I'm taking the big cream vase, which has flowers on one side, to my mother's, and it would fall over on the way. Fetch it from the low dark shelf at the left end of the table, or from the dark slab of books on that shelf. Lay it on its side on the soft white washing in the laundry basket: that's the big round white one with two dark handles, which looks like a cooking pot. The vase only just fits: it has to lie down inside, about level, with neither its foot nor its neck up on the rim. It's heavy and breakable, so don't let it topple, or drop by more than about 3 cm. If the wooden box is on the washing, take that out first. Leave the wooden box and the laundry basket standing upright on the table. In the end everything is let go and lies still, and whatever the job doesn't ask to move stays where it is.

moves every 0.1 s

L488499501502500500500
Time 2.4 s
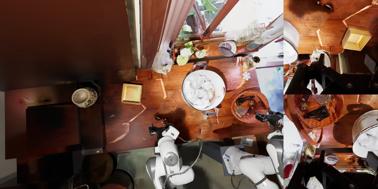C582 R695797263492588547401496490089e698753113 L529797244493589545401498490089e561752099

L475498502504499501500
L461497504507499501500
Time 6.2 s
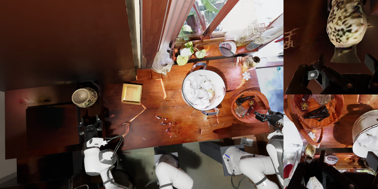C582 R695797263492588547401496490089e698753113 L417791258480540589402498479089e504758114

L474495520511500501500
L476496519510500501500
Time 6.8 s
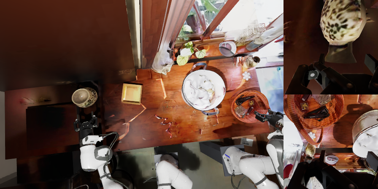C582 R695797263492588547401496490089e698753113 L411791263480533592402500478089e496765117

L491498512505500501500
L491499513505500501500
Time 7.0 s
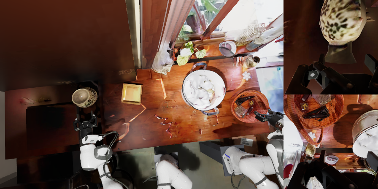C582 R695797263492588547401496490089e698753113 L410791264479532593402500478089e495766118

L491499513505500501500
L491499512505500501500
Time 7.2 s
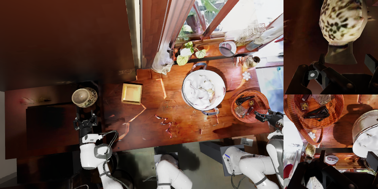C582 R695797263492588547401496490089e698753113 L410792266479531593402500478089e494767118

L492498509504500501500
L493497506504500501500
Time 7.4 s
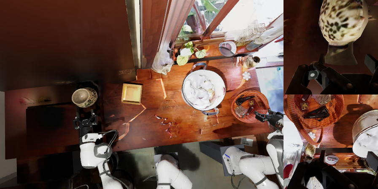C582 R695797263492588547401496490089e698753113 L409792267480530593402500478089e493767119

L494497504503500501500
L494497503
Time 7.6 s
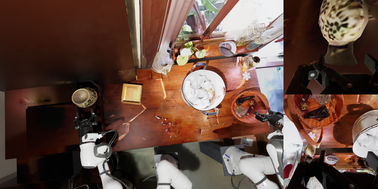C582 R695797263492588547401496490089e698753113 L409792267479530593402500478089e493768119

L494497503
L495497503
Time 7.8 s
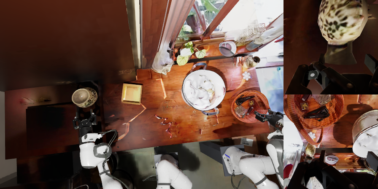C582 R695797263492588547401496490089e698753113 L408791267479529593402500478089e492768119

L497498503
L498499502
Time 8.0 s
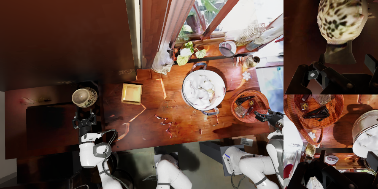C582 R695797263492588547401496490089e698753113 L408791267479528594402500478089e492769119

hold
hold
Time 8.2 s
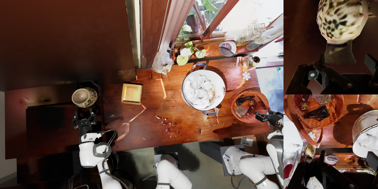C582 R695797263492588547401496490089e698753113 L408791268479527594402500479089e491770119

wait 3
L500501506
L500502511
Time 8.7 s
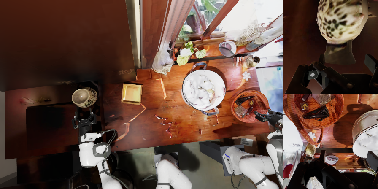C582 R695797263492588547401496490089e698753113 L408791268479527594402500479089e491770120

L498504521
L496506527
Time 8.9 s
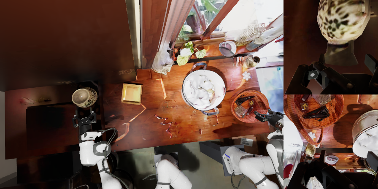C582 R695797263492588547401496490089e698753113 L408792271480527594402500479089e490770122

L494506529
L493506528
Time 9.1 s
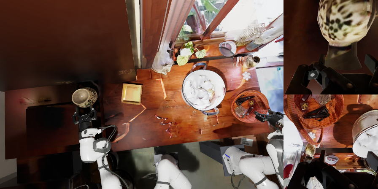C582 R695797263492588547401496490089e698753113 L408793275480527594402500479089e487771125

L492505523
L492505520
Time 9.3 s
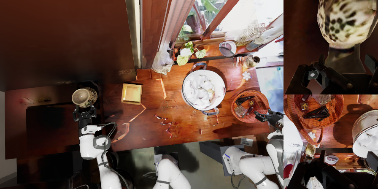C582 R695797263492588547401496490089e698753113 L407794279480527594402500479089e486771129

L492505517
L492504517
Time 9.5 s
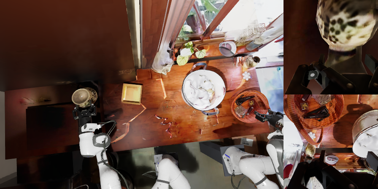C582 R695797263492588547401496490089e698753113 L406795282480527594402500479089e484771131

L492504517
L492504518
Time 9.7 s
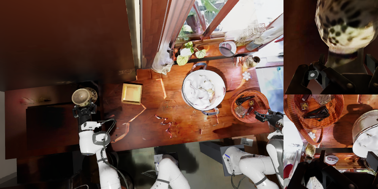C582 R695797263492588547401496490089e698753113 L406796284480527594402500479089e483772133

L492504518
L492503517
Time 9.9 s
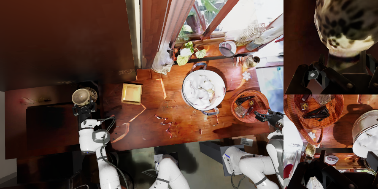C582 R695797263492588547401496490089e698753113 L405797288480527594402500479089e482772136

L493501512
L494500510
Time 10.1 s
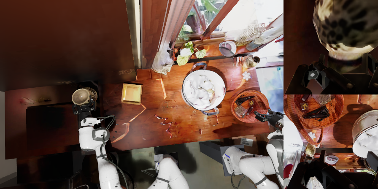C582 R695797263492588547401496490089e698753113 L405797290480527594402500479089e481772138

L494500508
L494501508
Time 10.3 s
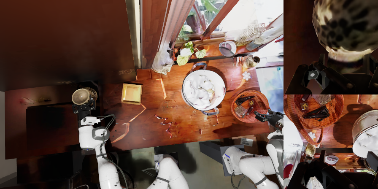C582 R695797263492588547401496490089e698753113 L404798291480528594402499479089e481773140

L495500506
L496501506
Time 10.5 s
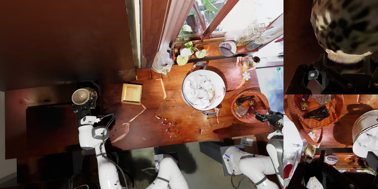C582 R695797263492588547401496490089e698753113 L404798292480528594402499479089e481773141

L496501507
L496502508
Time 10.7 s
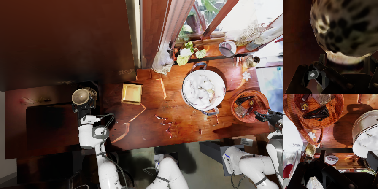C582 R695797263492588547401496490089e698753113 L403798293479528594402499479089e480773142

L497502507
L498501505
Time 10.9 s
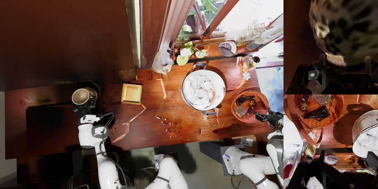C582 R695797263492588547401496490089e698753113 L403799294479528594402499479089e480773143

L499500503
hold
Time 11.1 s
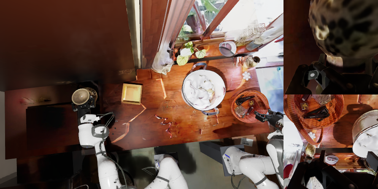C582 R695797263492588547401496490089e698753113 L403799294479528594402499479089e480773143

hold
hold
hold
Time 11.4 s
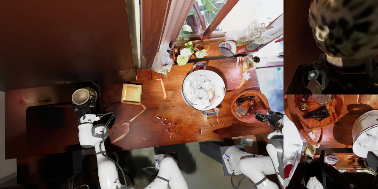C582 R695797263492588547401496490089e698753113 L403799294479527594402500478089e480773143

L500500500500500499460
L500500499500500499460
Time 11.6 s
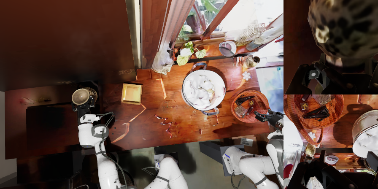C582 R695797263492588547401496490089e698753113 L402798294479527594402500478084e480773143

L501500500500500499460
L503502500499500499460
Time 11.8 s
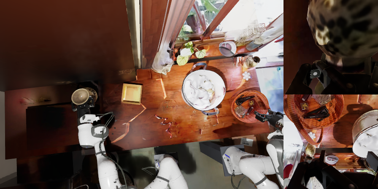C582 R695797263492588547401496490089e698753113 L402798294479527594402500478082e480773143

L503502500499500499460
L503502500499500499460
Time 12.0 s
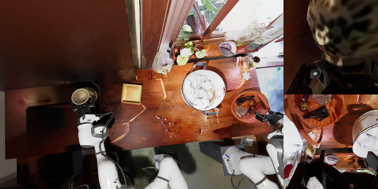C582 R695797263492588547401496490089e698753113 L402798294479527594402500478082e480773143

L503502500
L503502500
L503502500
L503502500
L503495500
L503489500
L505478502497500498490
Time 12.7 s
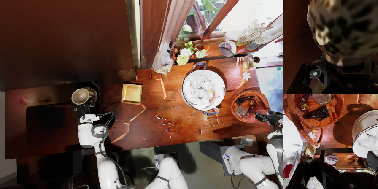C582 R695797263492588547401496490089e698753113 L402798294479528594402500478082e480772144

L508467503494500498490
L513463505489500498490
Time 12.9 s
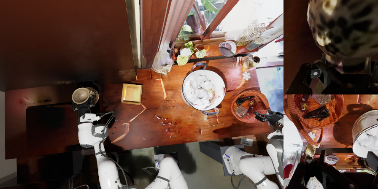C582 R695797263492588547401496490089e698753113 L405797295481531593402502479081e481769144

L515460507484500498490
L514458508482499499490
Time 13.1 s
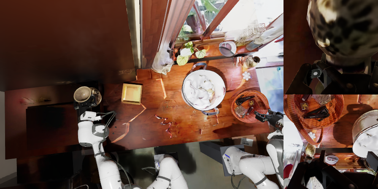C582 R695797263492588547401496490089e698753113 L407797296483537591402504480081e484765146

L513456509481498500490
L512453510481497502490
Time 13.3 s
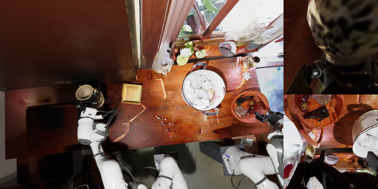C582 R695797263492588547401496490089e698753113 L412796297486550585402506481081e490755151

L509450510483497503490
L504450509489498504490
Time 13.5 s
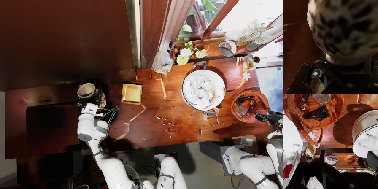C582 R695797263492588547401496490089e698753113 L415796298487558580402506480081e494750155

L501450509492498505490
L499453508494499504490
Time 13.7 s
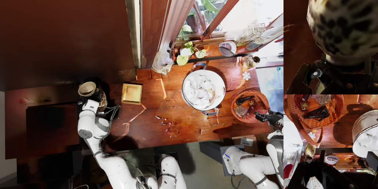C582 R695797263492588547401496490089e698753113 L417793299486565575403504478081e499745159

L498457508495500504490
L498458508496501504490
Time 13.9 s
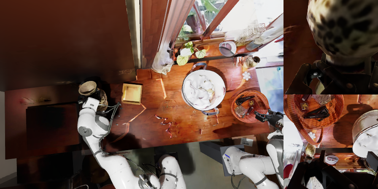C582 R695797263492588547401496490089e698753113 L418792299486569571403504477081e501743162

L496459508499501505490
L496459508499501505490
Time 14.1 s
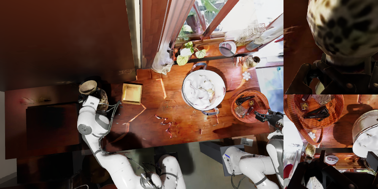C582 R695797263492588547401496490089e698753113 L419791300487571569403505477081e502742164

L496460508498501505490
L497460508498502505490
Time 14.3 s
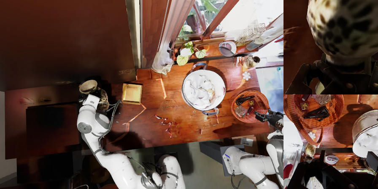C582 R695797263492588547401496490089e698753113 L420791300487573567403505477081e503742165

L496460508499502505490
L494461507501502506490
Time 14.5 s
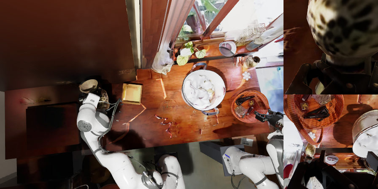C582 R695797263492588547401496490089e698753113 L421790301488574566403505477081e503742166

L492463506503502506490
L491465504503502506490
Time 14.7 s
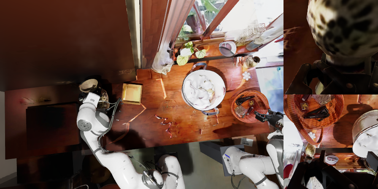C582 R695797263492588547401496490089e698753113 L421790301488575565403505477081e503742166

L491466504503502506490
L492465504503502506490
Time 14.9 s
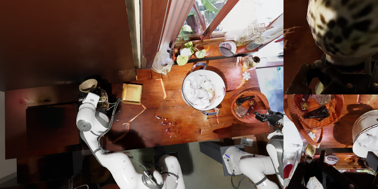C582 R695797263492588547401496490089e698753113 L420788301487574565403504476081e503742167

L493468505503502506490
L496477503503502504490
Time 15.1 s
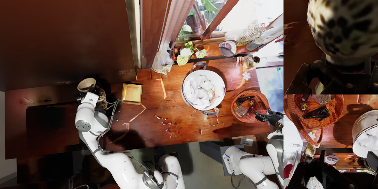C582 R695797263492588547401496490089e698753113 L419784301485573566403502476081e504742167

L499488502502502502490
L501498501
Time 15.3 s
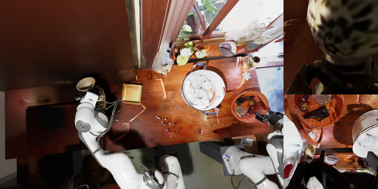C582 R695797263492588547401496490089e698753113 L418780302484572567403500477081e504741167

L501503500
L501504500
